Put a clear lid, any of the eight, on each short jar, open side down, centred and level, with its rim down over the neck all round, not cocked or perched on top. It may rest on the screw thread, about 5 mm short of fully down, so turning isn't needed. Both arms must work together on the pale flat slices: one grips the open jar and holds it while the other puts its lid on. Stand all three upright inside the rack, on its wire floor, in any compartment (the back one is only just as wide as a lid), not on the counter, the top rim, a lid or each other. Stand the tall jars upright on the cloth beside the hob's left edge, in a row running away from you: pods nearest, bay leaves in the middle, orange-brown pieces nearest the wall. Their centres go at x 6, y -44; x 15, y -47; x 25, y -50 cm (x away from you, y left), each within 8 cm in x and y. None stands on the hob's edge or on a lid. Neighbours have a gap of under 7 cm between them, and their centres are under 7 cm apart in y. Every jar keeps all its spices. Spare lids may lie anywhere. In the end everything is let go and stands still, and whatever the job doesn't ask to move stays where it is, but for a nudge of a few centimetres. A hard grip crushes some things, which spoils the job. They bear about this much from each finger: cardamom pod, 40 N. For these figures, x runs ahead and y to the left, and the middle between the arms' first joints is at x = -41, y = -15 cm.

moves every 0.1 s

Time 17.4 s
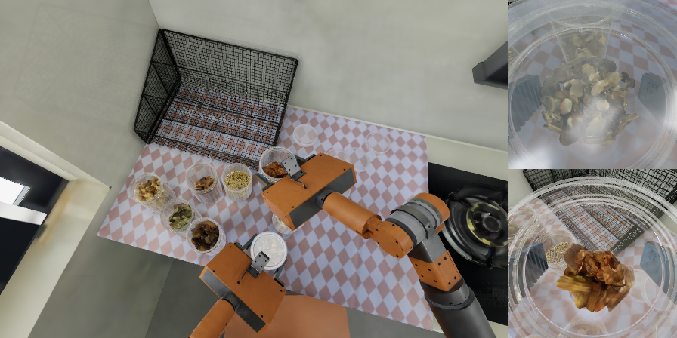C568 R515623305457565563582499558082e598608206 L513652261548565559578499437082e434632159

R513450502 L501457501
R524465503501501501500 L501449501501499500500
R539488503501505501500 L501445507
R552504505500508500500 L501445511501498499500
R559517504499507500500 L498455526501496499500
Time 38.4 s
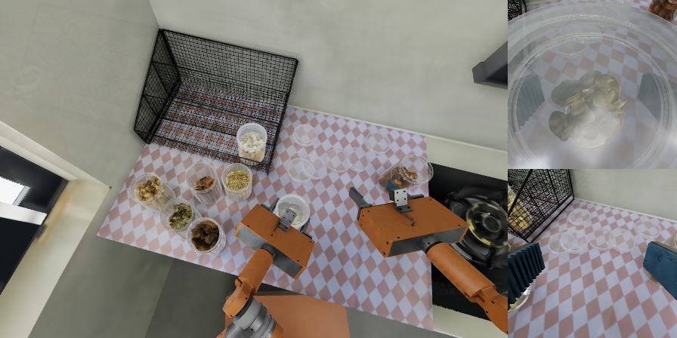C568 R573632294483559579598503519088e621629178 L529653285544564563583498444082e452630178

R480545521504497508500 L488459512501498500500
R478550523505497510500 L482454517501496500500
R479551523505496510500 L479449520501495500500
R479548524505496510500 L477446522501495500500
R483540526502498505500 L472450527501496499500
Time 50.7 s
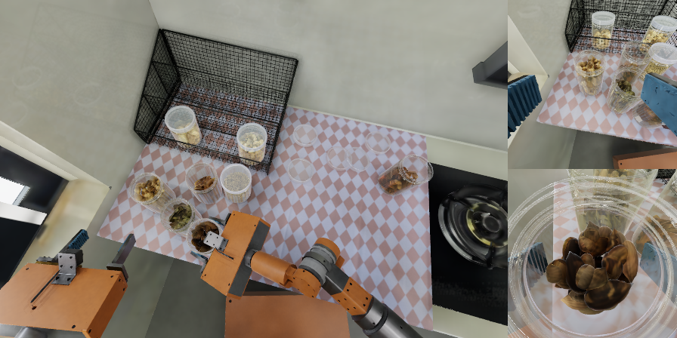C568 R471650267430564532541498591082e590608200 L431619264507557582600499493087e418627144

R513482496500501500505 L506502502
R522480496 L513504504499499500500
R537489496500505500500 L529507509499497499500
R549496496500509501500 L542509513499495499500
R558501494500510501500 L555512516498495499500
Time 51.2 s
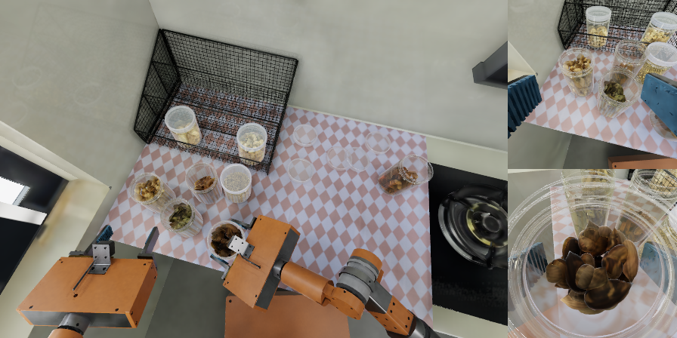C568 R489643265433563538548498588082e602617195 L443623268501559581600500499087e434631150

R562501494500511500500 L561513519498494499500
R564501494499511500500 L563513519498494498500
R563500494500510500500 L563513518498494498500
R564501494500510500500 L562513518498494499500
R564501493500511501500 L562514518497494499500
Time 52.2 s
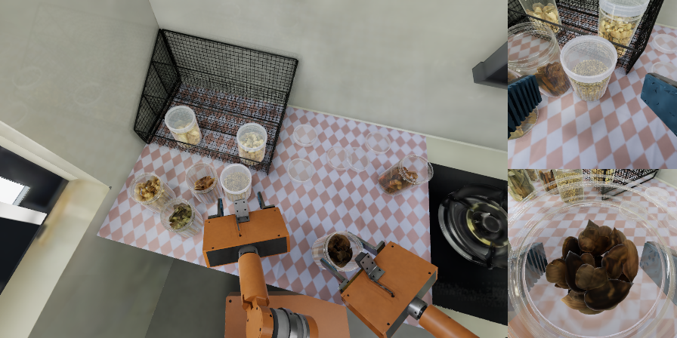C568 R551642260450563560576499565082e640632169 L494638289487564576598499518087e485627166

R565500493500511500500 L500512514e487501514
R564500493500511500500 L497505508
R564501493500510500500 L499501502
R564500493500510500500
R564500493499511499500e530492469
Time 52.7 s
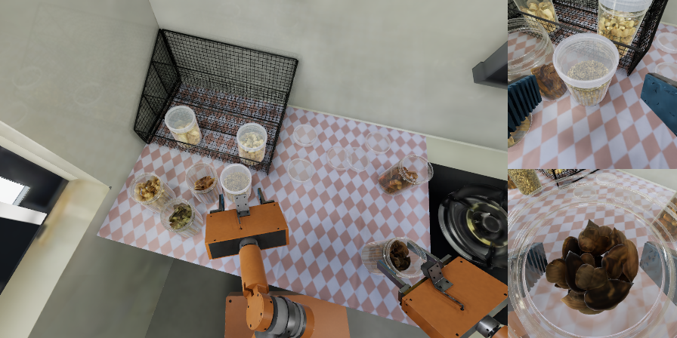C568 R585642257462563568587500549082e659631154 L494642292487564575598499518087e481628169

R560501494499511499500e524492469
R555501494500511500500
R539508495500507500500 Le494501504
R524516496 Le493501504
R511520498
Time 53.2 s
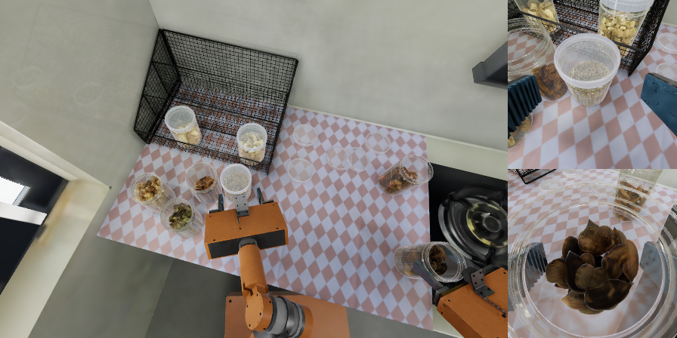C568 R608645255472563573593500536082e670626140 L494642292486564575598499519087e480628170

R504522499
R501518499
R501514499
R500507500500500500514
R500502500500500500507
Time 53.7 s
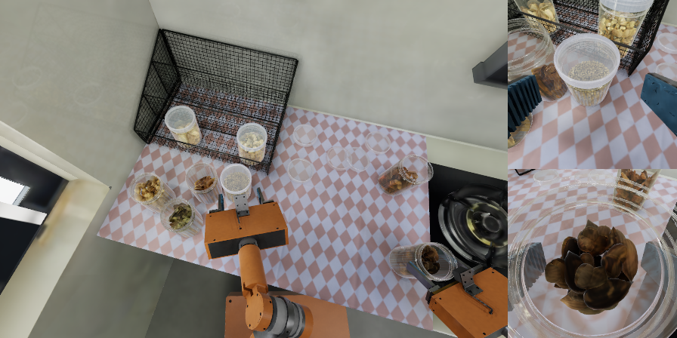C568 R609651255472562573593500536086e671626137 L494642292486564575598499518087e479628170

hold
hold
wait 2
R502498494 L498506504
R504496489 L496512509
R506492485 L495519516
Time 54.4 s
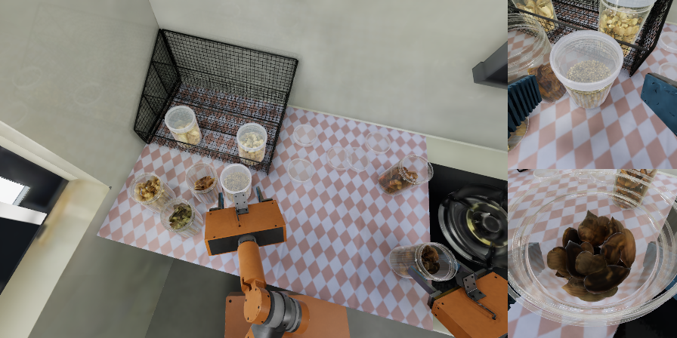C568 R610652253473563573593499536088e672625135 L494644294487564576598499518087e478628171

R507487483 L494523521
R509475475 L494520520
R512464468 L496515518
R514460466 L497512516
R514461466 L497511514
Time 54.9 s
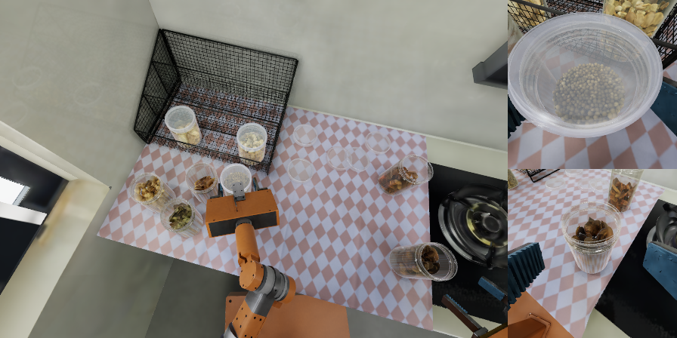C568 R615637239473563573593500536088e680619127 L492654304487564576598499518087e475627177

R510473475 L497509512
R506484485 L497508510
R503493493 L498504506500499500495
R502498499 L499501502500499500495
R500499500e495502496 L501500500500500500491
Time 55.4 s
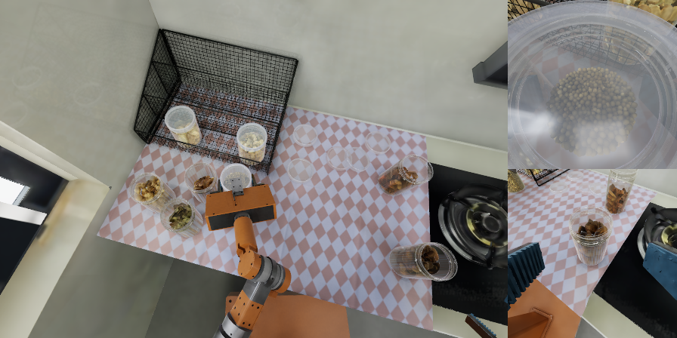C568 R618629231473563573593499536088e685615124 L490657308486564575598499519084e474627180

Re495502496 L500500500500500500491
L500500500500500500491
L500500500500500500495
L500500500500500500495
L502494500500500500495
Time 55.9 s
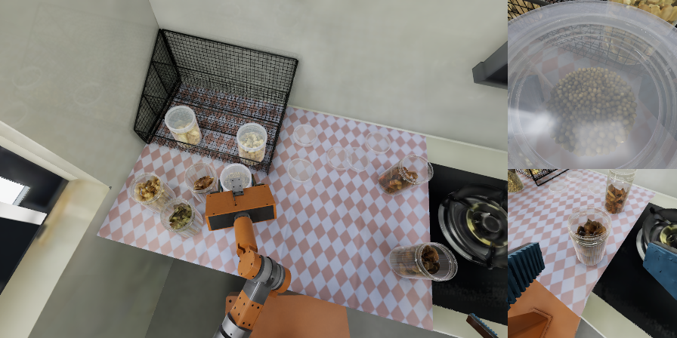C568 R619629232473563573594499535088e685615123 L490657308486564575598499519083e474626180

L505489500500500500505
L507479501
L508470501
L506459501501501500500
L504452501501502500500
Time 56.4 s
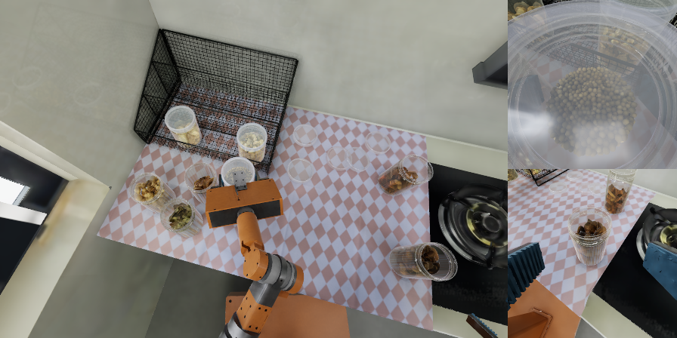C568 R619629231473563573594499535088e685615123 L492646307486565575598500519083e478625183

L502445502501502500500
L501440502501502499500
L499440507501503499500
L496442511501503500500
L491454523501507500500
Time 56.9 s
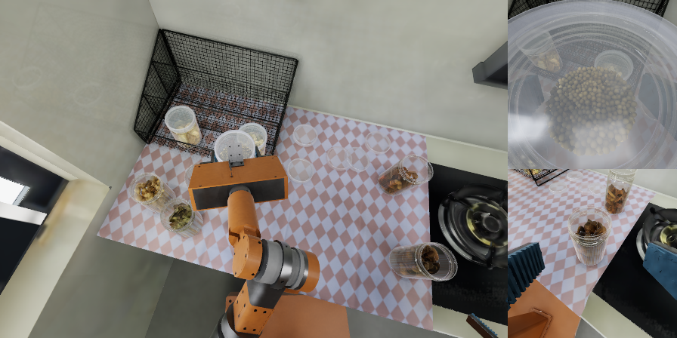C568 R619629231473563573593499535088e685615123 L492615311491565575599499512083e480617197

L486466532501511500500
L476481542501512500500
L472492551501514500500
L470505550501514501500
L472513546501513501500
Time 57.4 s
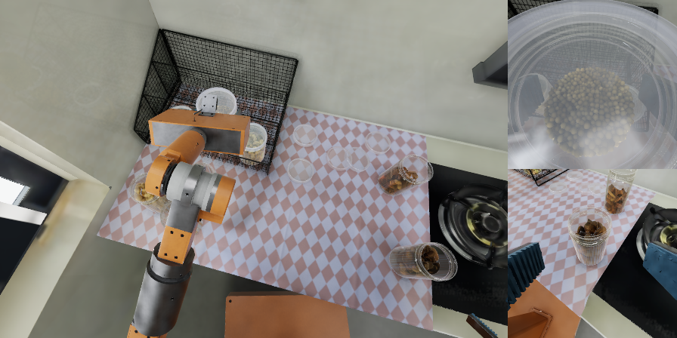C568 R619629231473563573593499535088e685615123 L482611334512564576599499486083e463609213

L479524533500511500500
L484532522500510501500
L490534512500506501500
L494533507
L498525502
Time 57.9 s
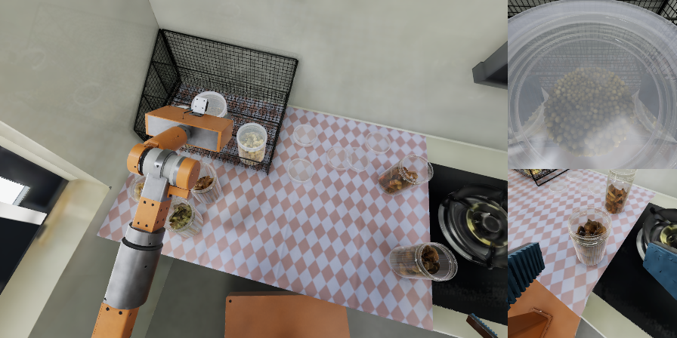C568 R619629231473563573593499535088e685615123 L476627343520564574597499475083e452607215

L499518500
L500508500
L500503500
hold
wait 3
L501504502
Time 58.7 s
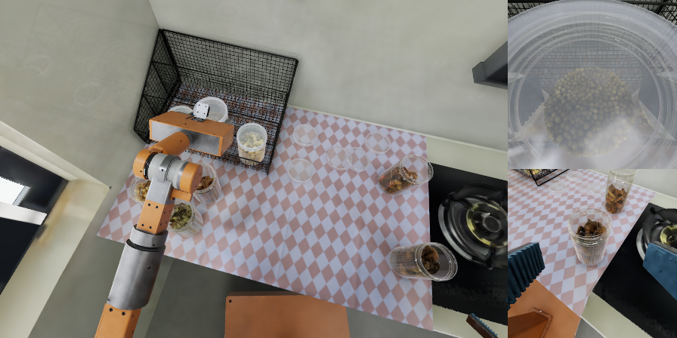C568 R619629231473563573593499535088e685615123 L476631343520564574597499475083e452609213

L501508504
L501518503
L501526501
L500531499
L500533499
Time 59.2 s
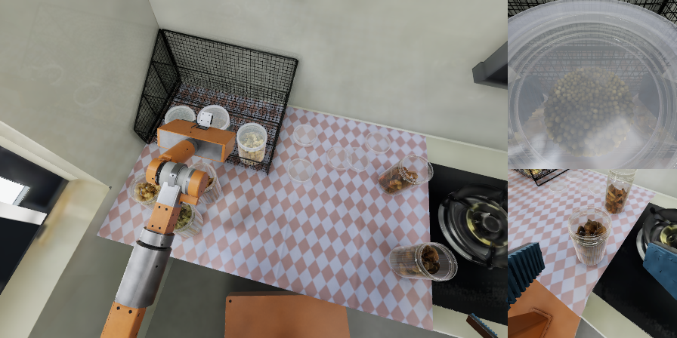C568 R619629231473563573593499535088e685615123 L476642344520564574597499475083e452610212

L500527498
L500519499
L500514500
L500511499
L500506499500500500514
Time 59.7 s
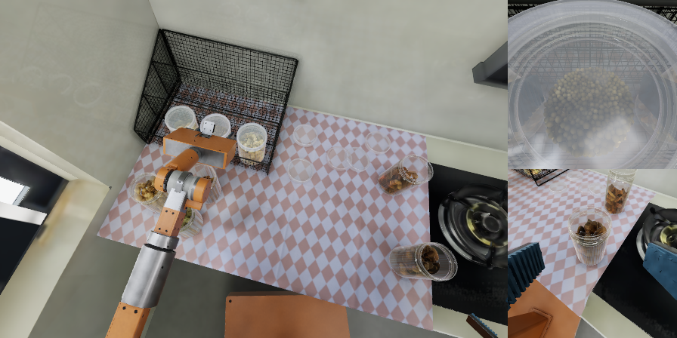C568 R619629231473563573593499535088e685615123 L476649344520564574597499475084e452611210

L499502500500500500505
hold
hold
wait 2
L499499494
L498497489
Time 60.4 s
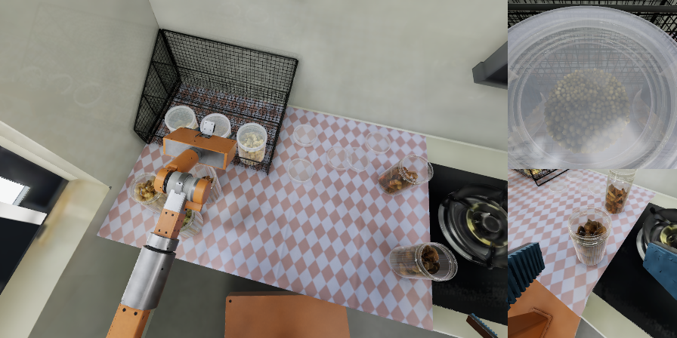C568 R619629231473563573593499535088e685615123 L476648343520563575597499474087e452612209

L496493486
L495489484
L493479476
L491470469
L489469458501498499500
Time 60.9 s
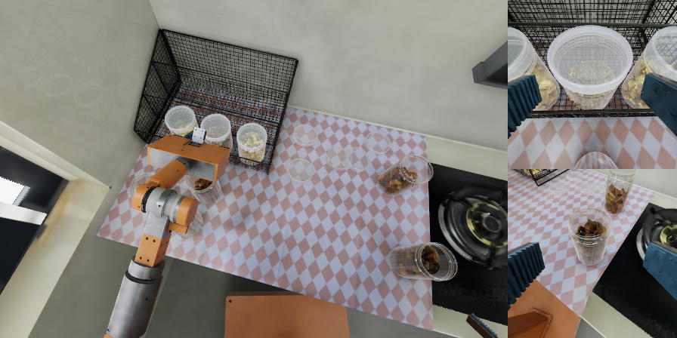C568 R619629231473563573593499535088e685615123 L472637330520563575597499475087e449618200

L487471449503495499500
L487482442503494500500
L487489439502495499500
L487498437502494499500
L486503437503493499500
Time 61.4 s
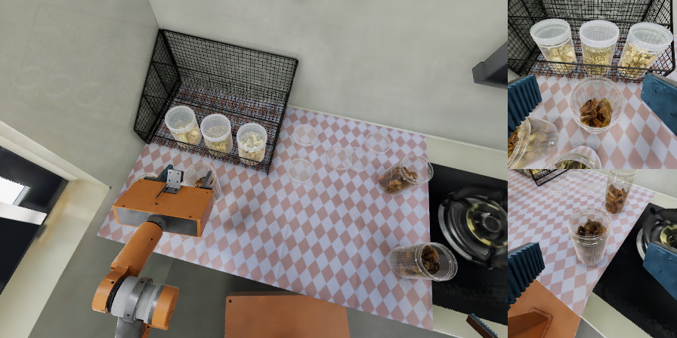C568 R619629231473563573593499535088e685615123 L464629299511558580599500486087e451630175

L487508436503493499500
L486509436503493499500
L488510437502494499500
L487509437502494499500
L489509448502494499500
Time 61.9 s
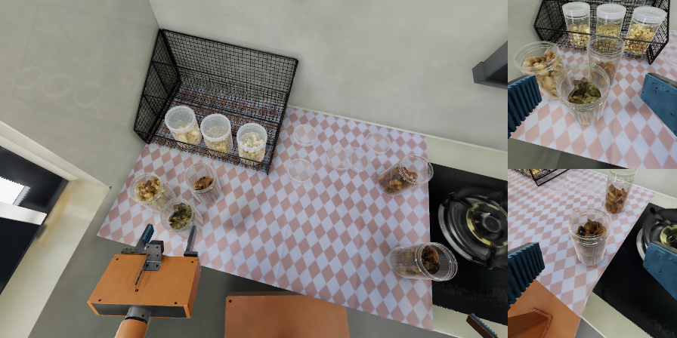C568 R619629231473563573593499535088e685615123 L457632267501553585600500499087e457634139

L491510459501495499500
L495512481
L496516499
L498514510
L499511512
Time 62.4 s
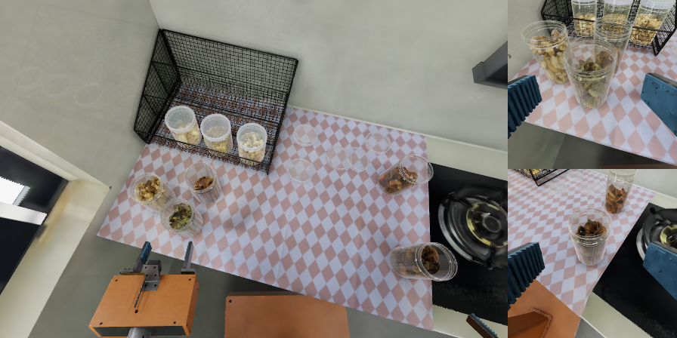C568 R619629231473563573593499535088e685615123 L455638262499553585600499502087e459632127

L500505508
L499501502
hold
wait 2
L501503505
L500505509
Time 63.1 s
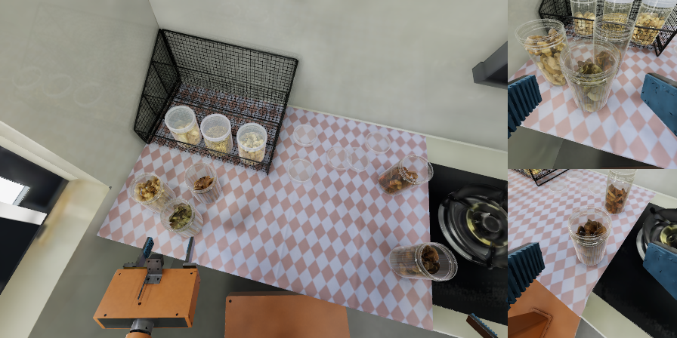C568 R619629231473563573593499535088e685615123 L455639264499553585600499502087e458632129

L500510516
L500514521
L499515523
L499515524
L500514524
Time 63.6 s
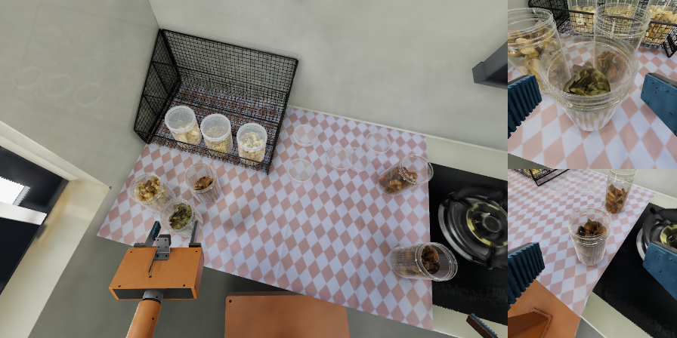C568 R619629231473563573593499535088e685615123 L455646275500553585600499501087e457633137

L500514523
L499511518
L499508513
L500504506501500500495
L500501501500500500495
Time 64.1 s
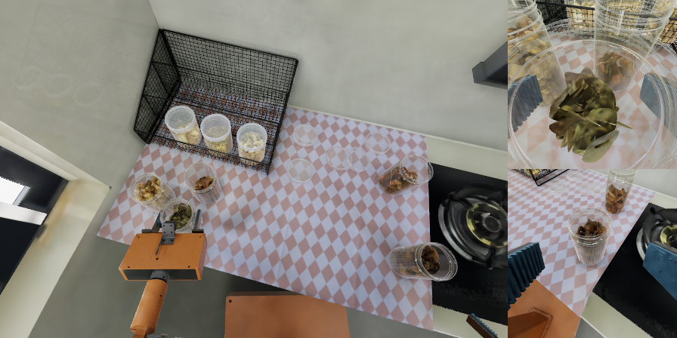C568 R619629231473563573593499535088e685615123 L455652283500552585600499501085e456634144

L500500500500500500491
L500499500500500500491
L500500500500500500491
L500500500500500500495
L500500500500500500495
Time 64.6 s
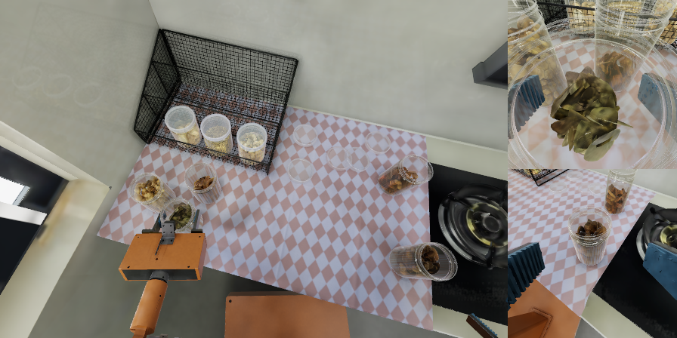C568 R619629231473563573593499535088e685615123 L455651283500552585600499501082e456634144

L500493500500500500495
L500487500500500500505
L500476501
L500468501
L500455501
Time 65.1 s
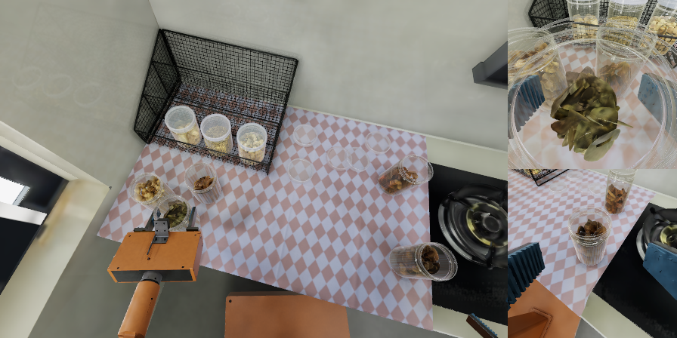C568 R619629231473563573593499535088e685615123 L454641282499553585600499502082e455634148

L500446501501502500500
L504442502501503500500
L507442502
L520453503502503500500
L532467503502505500500
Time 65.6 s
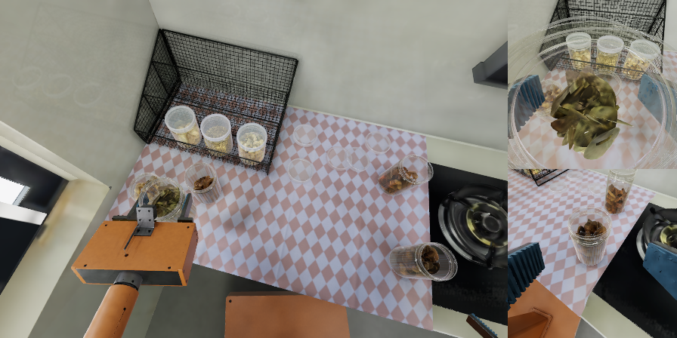C568 R619629231473563573593499535088e685615123 L460615283503552585600499497082e455633165

L547487502500512500500
L558500502501519500500
L560509501501518500500
L559512500500515501500
L561513500500514501500e513499502
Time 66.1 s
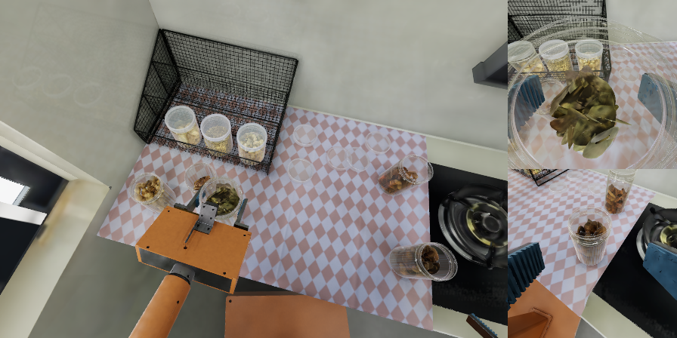C568 R619629231473563573593499535088e685615123 L487616284525552582596499471082e456632168

L561513500500514500500e513499503
L561513500500514500500
L561513500500514500500
L561512500500514500500
L561512501500514500500
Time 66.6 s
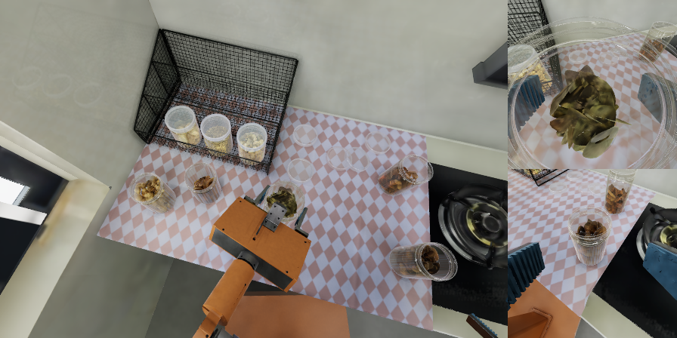C568 R619629231473563573593499535088e685615123 L523624284547552571583499445082e463631173

L561512501500515500500
L560512500500515501500
L560512501501514501500
L561511501501514500500
L561511501500514500500
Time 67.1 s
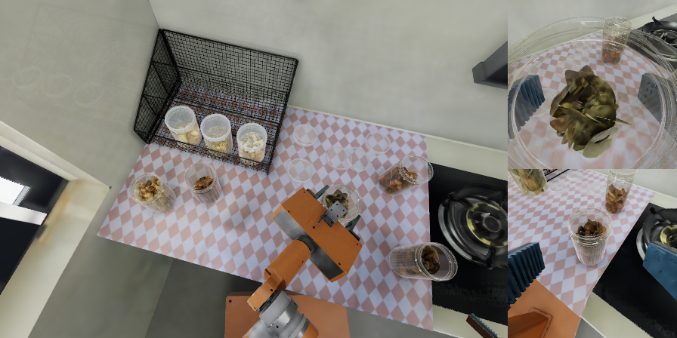C568 R619629231473563573593499535088e685615123 L556631285565552556565500424082e468626185

L560511501500514500500
L560511501500514500500
L560511501501514500500
L561510501501514500500
L560510501500514501500
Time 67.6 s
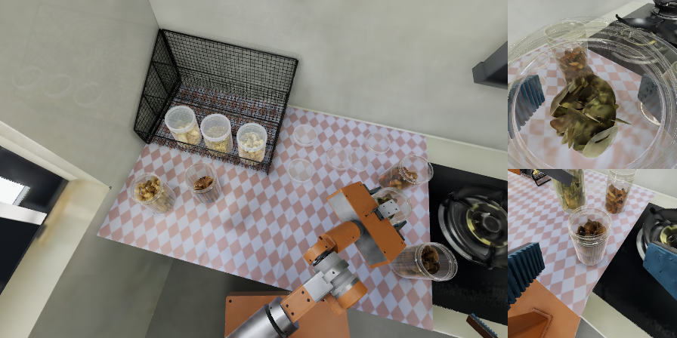C568 R619629231473563573593499535088e685615123 L589638285577552537543499410082e479615200

L556508502501515501500
L552508502501515500500
L536513503501508500500
L523516502
L511521499e510488506
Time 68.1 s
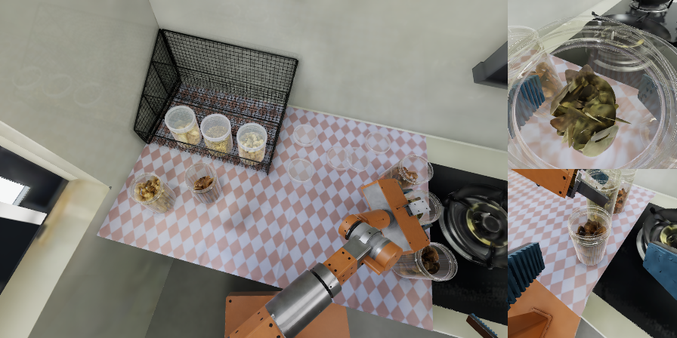C568 R619629231473563573593499535088e685615123 L609646285582552524528501404082e491600212

L503520500e504492506
L499516501
L500512500
L500506500500501500514
L500502500500501500506
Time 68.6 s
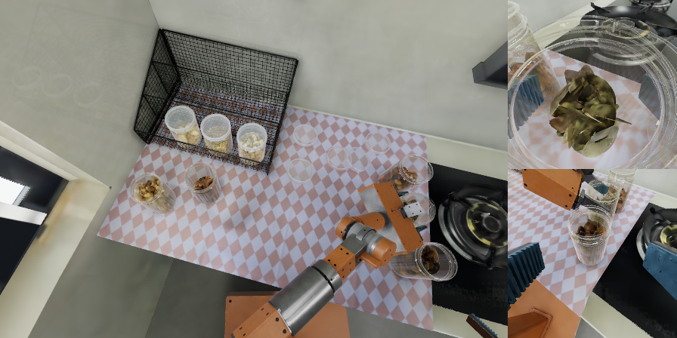C568 R619629231473563573593499535088e685615123 L609651285582551524528501404084e493598213

hold
hold
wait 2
L496498499
L491497498
L487495497
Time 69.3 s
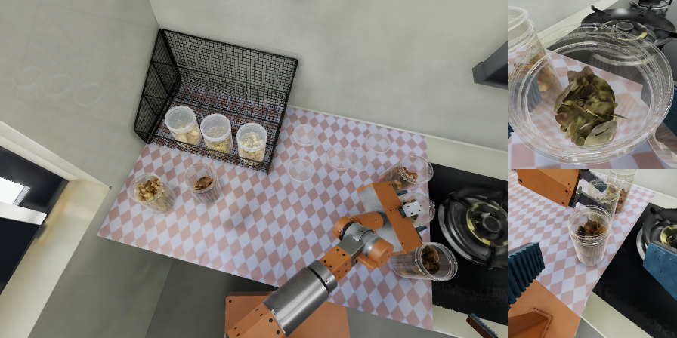C568 R619629231473563573593499535088e685615123 L607650285583551524528501404087e489600213

L486494496
L482486495
L478479494
L472470493
L467464492
